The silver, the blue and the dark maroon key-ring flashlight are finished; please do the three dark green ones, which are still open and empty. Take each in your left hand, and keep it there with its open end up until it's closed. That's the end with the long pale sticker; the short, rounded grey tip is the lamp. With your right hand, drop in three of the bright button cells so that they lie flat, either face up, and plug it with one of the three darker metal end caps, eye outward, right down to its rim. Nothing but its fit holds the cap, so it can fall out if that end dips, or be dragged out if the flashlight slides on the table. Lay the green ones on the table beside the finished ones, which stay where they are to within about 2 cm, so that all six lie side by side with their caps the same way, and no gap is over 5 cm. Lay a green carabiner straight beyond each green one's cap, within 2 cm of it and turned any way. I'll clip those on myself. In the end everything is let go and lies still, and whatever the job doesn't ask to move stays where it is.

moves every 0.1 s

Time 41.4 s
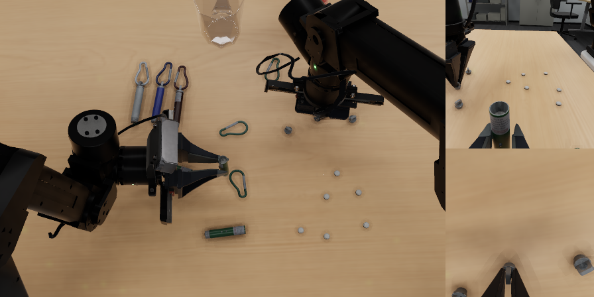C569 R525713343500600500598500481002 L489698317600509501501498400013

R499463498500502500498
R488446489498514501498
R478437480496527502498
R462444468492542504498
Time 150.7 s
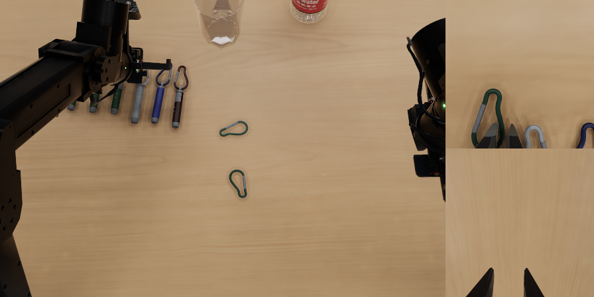C569 R557693318500600500501500400019 L447716371505585553600499491009

L500499501500500500505
hold
hold
hold
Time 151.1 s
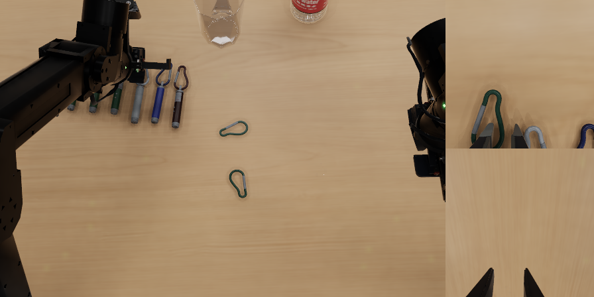C569 R557693318500600500501500400019 L447716371505585552600499491012

L500498499
L500496499
L500481499
L500467499
L506466494500498500500
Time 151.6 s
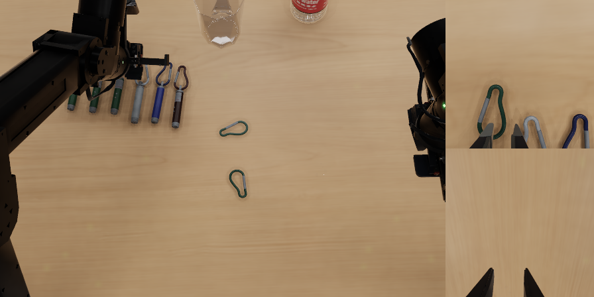C569 R557693318500600500501500400019 L447710370505586551600499491012

L512474486499496500500
L524488467494492501500
L532494456491488501500
L537497448489486500500
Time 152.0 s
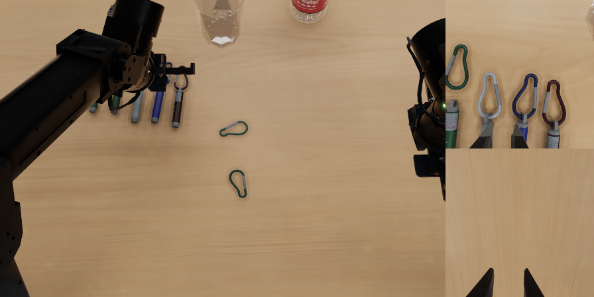C569 R557693318500600500501500400019 L459706357502590543600499498012

L536498445488484500500
L536497446488483500500
L536496447489483499500
L536497446489484499500
